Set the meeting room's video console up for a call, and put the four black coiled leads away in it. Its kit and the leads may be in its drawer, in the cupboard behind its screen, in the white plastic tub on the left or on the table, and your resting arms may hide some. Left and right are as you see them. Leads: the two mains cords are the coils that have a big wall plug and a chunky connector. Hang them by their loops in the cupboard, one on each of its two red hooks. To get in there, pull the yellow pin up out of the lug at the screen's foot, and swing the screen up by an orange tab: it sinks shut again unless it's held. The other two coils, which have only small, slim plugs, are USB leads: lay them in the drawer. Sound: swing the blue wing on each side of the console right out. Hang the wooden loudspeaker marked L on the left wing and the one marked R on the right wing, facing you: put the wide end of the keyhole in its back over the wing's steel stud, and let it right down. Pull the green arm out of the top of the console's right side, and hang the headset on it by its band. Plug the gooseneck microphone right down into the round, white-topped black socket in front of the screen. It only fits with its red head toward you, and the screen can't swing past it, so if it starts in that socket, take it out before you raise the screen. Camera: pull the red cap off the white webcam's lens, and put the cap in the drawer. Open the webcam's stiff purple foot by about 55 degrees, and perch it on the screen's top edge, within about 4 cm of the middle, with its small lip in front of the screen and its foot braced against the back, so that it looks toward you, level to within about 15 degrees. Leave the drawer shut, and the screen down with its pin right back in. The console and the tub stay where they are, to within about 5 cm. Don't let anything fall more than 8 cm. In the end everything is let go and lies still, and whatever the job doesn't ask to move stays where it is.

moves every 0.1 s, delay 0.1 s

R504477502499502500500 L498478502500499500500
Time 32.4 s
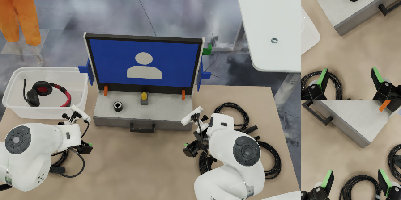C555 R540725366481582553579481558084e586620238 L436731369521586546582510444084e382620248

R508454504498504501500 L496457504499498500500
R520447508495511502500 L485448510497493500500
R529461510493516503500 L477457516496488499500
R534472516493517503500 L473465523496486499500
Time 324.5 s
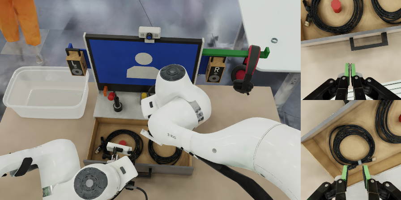C555 R514728373500600500417500555029e578627276 L472734329507594534598500480002e374621256

R533491484 L535512497495493501499
R519493487 L527509499497496501499
R517496488 L518512504498497501499
R524495488 L514517507498496500499
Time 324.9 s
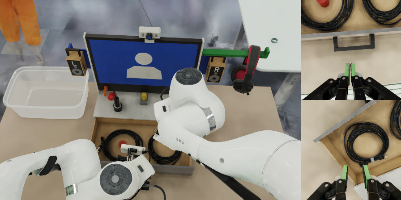C555 R525726367500600500417500555029e577623263 L483737328504596528599499489002e388621259

R534491484 L522526508497496501499
R518493487 L517518505
R516495488 L506507510
R524495488 L499501516
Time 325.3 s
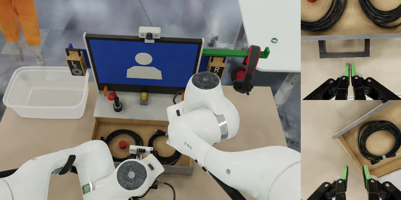C555 R534723362500600500417500555029e575621252 L489745330502597525600500493002e399623262

R534491484 L500506520
R518493487 L503507512
R516495488 L503503517
R524495488 L501500526
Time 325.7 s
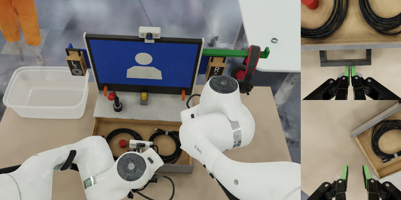C555 R544721357500600501417500555029e574621244 L489746335502597525600500493002e402624263

R534491483e503501473 L502500535
R518494488e504500482 L502501523
R516495489 L502501520
R524495488 L502501525
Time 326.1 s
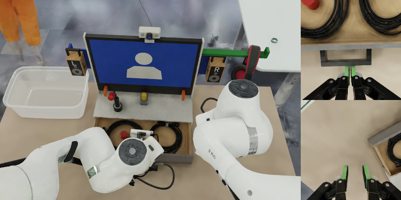C555 R554718351500600500417500555029e574621234 L490746345502597525600500493002e407626266

R534491483 L502501536
R518494488 L502501525
R503498496 L502501523
R498501501 L502500529
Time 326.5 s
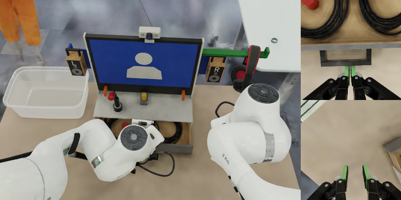C555 R564716346500600500417500555029e574622228 L491746355502597525600500493002e411628270

L502500536
L502501536
L502501533
L502501532
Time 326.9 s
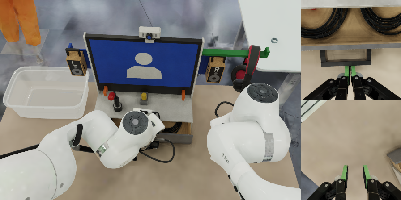C555 R563716346500600500417500555029e574622228 L491746367502597525600500493002e416631274

L502501528
L502501521
L502500519
L502501519
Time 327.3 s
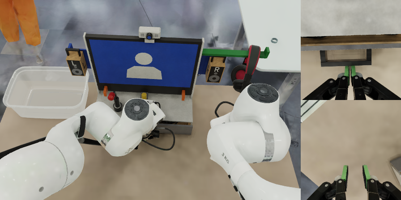C555 R563716346500600500417500555029e574622228 L492746377502597525600500493002e420635278

L501501511
L501501505
L501500504
L501500504
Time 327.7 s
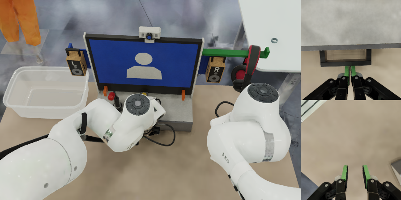C555 R563716346500600500417500555029e574622228 L492746380502597525600500493002e421636279

L500488495
L500477486
L498471479
L496484485
L497491491
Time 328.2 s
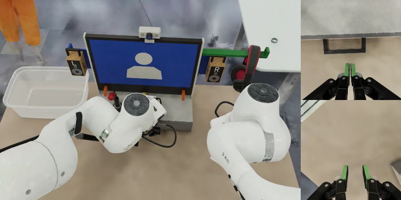C555 R563716346500600500417500555029e574622228 L493737375503597525600499492002e416632276

L498492491
L499487488
L497489490
L497494494
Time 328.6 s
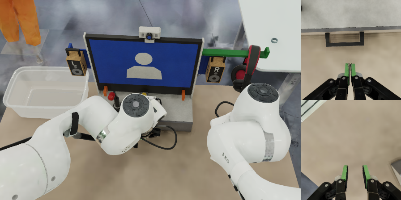C555 R563716346500600500417500555029e574622228 L492733371503597525600499492002e413630273

L498495495
L498494494
L498495494
L498496495
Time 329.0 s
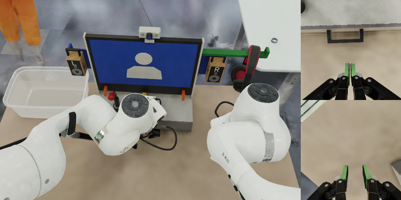C555 R563716346500600500417500555029e574622228 L492730369503597525600499492002e411629272

L498496496
L498497497
L498499498
L499502499
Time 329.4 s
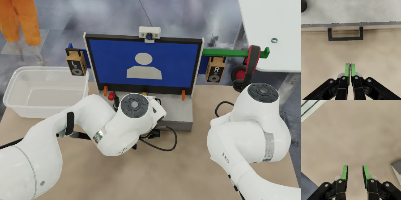C555 R563716346500600500417500555029e574622228 L492729368503597525600499492002e410628271

hold
hold
hold
hold
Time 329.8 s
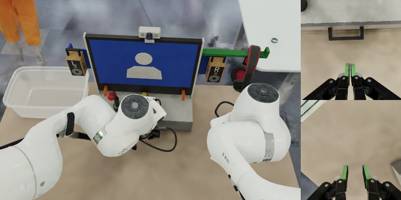C555 R563716346500600500417500555029e574622228 L492729368502597526600500493002e409628271

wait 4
L486496495500500500514
L473493489500500500509
L464490485500500500506
L478493490
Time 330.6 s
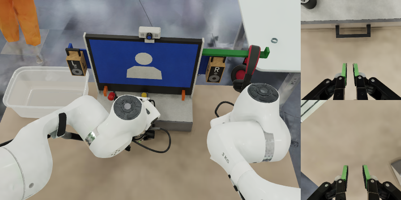C555 R563716346500600500417500555029e574622228 L485727365502597526600500493012e404626269

L480496491500500500510
L475496489500500500510
L464491485500500499507
L476492490
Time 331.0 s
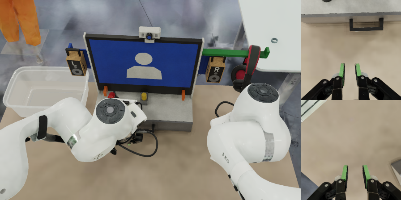C555 R563716346500600500417500555029e574622228 L474725362502597526600500493021e394623265

L479495491500500500510
L476496490500500501510
L466491486500500500509
L475492490
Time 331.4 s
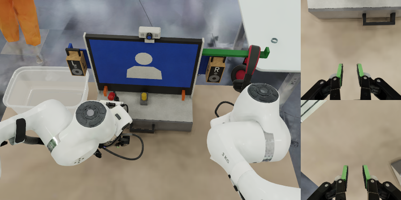C555 R563716346500600500417500555029e574622228 L466723359501597526600500493029e385621261

L478495490500501500510
L475496489500500501510
L468492486500500500508
L476492490
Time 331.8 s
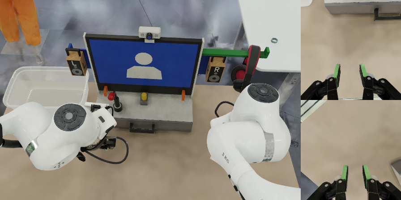C555 R563716346500600500417500555029e574622228 L453720354502597526600500493041e373621256

L483496492500501500510
L485498494500500501510
L483496493500500500507
L485495494
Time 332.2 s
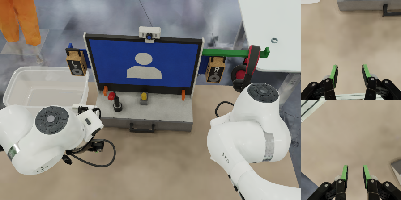C555 R563716346500600500417500555029e574622228 L445718351502597526600500493051e365623251

L489497495
L491498496
L492498496
L492498496
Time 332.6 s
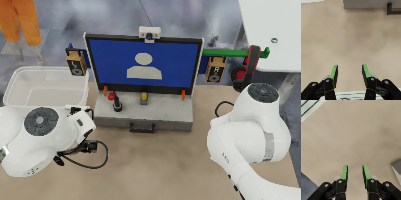C555 R563716346500600500417500555029e574622228 L442717350502597526600499493050e361624248

L492498496
L492498496
L494498497e500501493
L497499499e502500495
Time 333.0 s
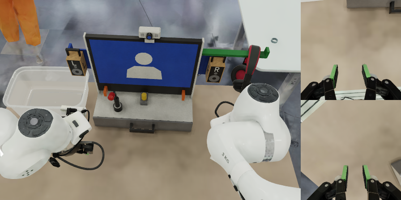C555 R563716346500600500417500555029e574622228 L439716349502597526600499493050e358624246

hold
hold
hold
hold
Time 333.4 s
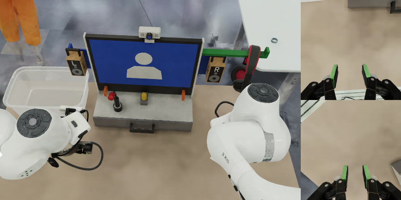C555 R563716346500600500417500555029e574622228 L438716349502597526600500493050e358624245

hold
hold
hold
hold
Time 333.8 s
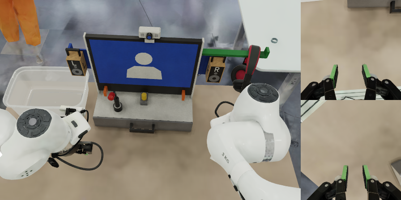C555 R563716346500600500417500555029e574622228 L438716349502597526600499493050e358624245

hold
hold
hold
hold
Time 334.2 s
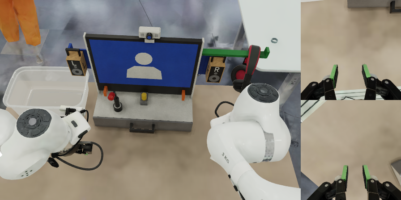C555 R563716346500600500417500555029e574622228 L438716349502597526600499493050e358624245

hold
hold
hold
hold
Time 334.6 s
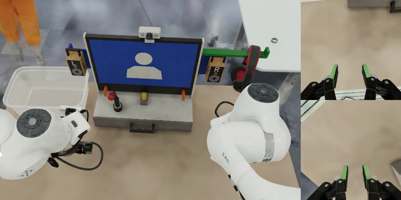C555 R563716346500600500417500555029e574622228 L438716349502597526600499493050e358624245

done
